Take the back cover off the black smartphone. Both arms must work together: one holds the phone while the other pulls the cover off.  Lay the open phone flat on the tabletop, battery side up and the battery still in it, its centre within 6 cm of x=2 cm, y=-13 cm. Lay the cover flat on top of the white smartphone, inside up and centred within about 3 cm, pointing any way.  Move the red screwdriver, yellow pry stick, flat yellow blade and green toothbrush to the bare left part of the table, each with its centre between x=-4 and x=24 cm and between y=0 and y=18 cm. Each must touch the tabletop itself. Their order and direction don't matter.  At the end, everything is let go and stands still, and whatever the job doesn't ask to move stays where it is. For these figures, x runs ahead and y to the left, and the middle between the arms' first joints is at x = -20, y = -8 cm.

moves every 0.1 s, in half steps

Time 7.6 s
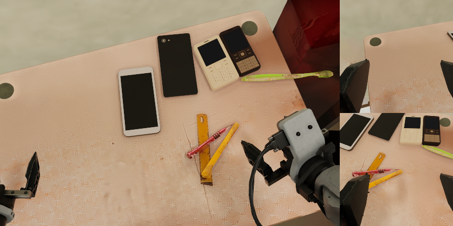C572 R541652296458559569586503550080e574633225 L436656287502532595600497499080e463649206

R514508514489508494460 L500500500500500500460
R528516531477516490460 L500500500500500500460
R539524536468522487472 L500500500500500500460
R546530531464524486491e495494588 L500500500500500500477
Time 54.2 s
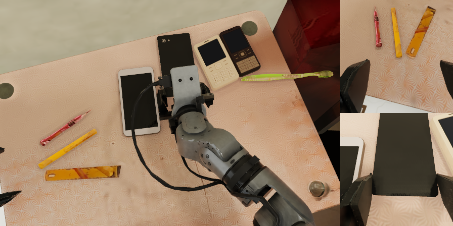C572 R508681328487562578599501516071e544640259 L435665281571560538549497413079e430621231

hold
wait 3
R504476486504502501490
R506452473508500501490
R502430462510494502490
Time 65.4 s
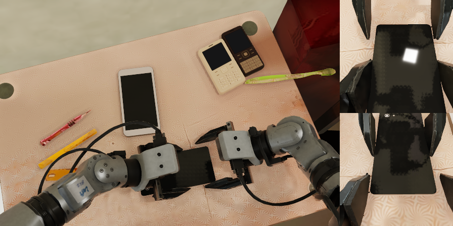C572 R517680286417553482480502598080e567631258 L511681284580558516521498402071e446632246

L458558481486494524500
L458558481486494524500
L458558481486494524500
R501498496 L458558481486494524500
R501498494 L458558481486494524500
R501498496 L458558481486494524500
L458558481486494522500
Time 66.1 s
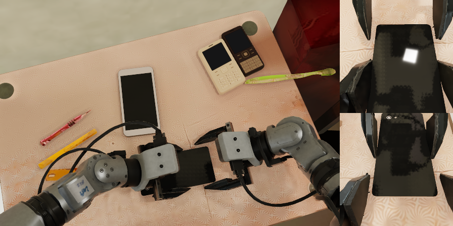C572 R517679285417553482479502598080e567631257 L511681284580558516521498402071e446632246

R502502498 L458558481486494522500
L458558481486494522500
L458558481486492524500
L458558481486492524500
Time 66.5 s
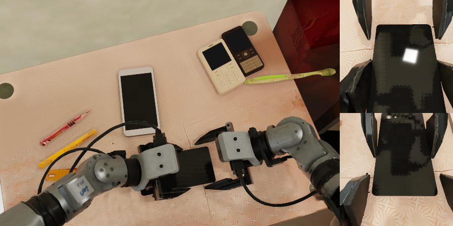C572 R517680285417553482480502598080e567631257 L511681284580558516520498402071e446632246

L458558481486492524500
L458558481486492522500
L458558481486492522500
R502500500500500500460 L458556481486494522500
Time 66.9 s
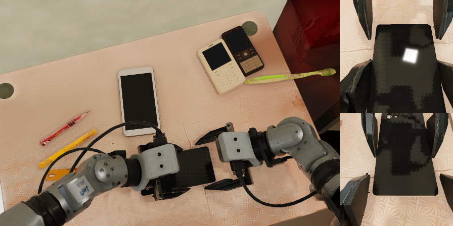C572 R517680285417553482480502598075e567631257 L511681284580558516520498402071e446632246

R502500500500500500460 L458556483486494522500
R500500500500500500460 L458556483486492522500
R500500500500500500460 L458558481486492522500
R500500500500500500460 L458558481486492522500
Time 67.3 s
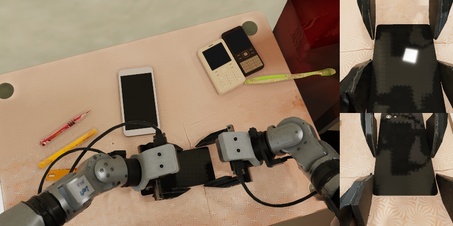C572 R517680285417553482480502598070e568631257 L511681284580558516520498402071e446632246

R500496500501500496490 L458556483486492522500
R500492500501500494490 L458556483486494522500
R500490498501500492490 L458556483486492522500
R498486500503498492490 L456558483486492524500
